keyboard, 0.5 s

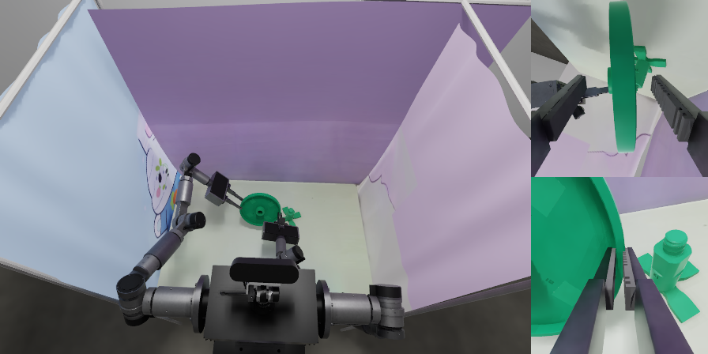R 95 1289 564, 3 50 87, 99 13 -11, 6. L -96 1244 604, 76 59 -28, 6 36 93, 52. Camera 1416, 2 86 52, 100 -2 0

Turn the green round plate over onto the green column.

R> x6 L> d4 k2 q1 l1
